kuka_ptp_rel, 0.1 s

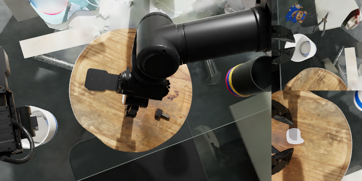R joints -55 -9 98 -80 -96 64 -41, 251 13 42, 0 0 -100, 88 -47 0, 67. L joints -25 73 -49 -123 135 48 76, 251 293 198, 1 10 -100, -11 -99 -10, 14. Camera 203 141 867, 7 -18 -98, -32 -94 15

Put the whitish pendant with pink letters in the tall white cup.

R: PTP_REL {A1 0.14, A2 0.18, A3 0.35, A4 0.54, A5 0.81, A6 -0.39, A7 0.88}
L: GRIP(13.7)
